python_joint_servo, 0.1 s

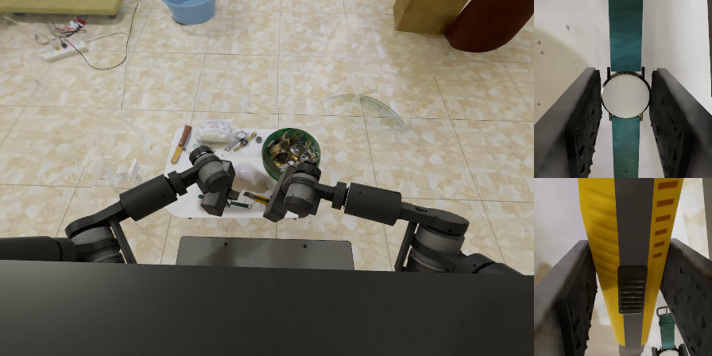R joints 133 -102 6 57 42 -62 3, 410 -18 60, 9 25 -96, -93 37 0, 28. L joints -104 -102 144 -67 -7 83 47, 419 140 35, -2 -6 -100, -98 20 1, 22. Torso joints 240. Base. Head 0 64. Camera 148 -5 817, 42 1 -91, 3 -100 0
right.servo_j([2.316, -1.778, 0.102, 0.988, 0.730, -1.085, 0.055])
right.gripper.move(0.028)
left.servo_j([-1.821, -1.786, 2.514, -1.164, -0.129, 1.450, 0.828])
left.gripper.move(0.022)
torso.move(0.240)
base.move(0.000, 0.000, 0.000)
head.move(0.000, 1.115)

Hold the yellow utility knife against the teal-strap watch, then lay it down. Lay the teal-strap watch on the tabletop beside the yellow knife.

right.servo_j([2.294, -1.756, 0.085, 1.019, 0.731, -1.077, 0.013])
right.gripper.move(0.000)
left.servo_j([-1.845, -1.795, 2.532, -1.132, -0.149, 1.431, 0.794])
left.gripper.move(0.000)
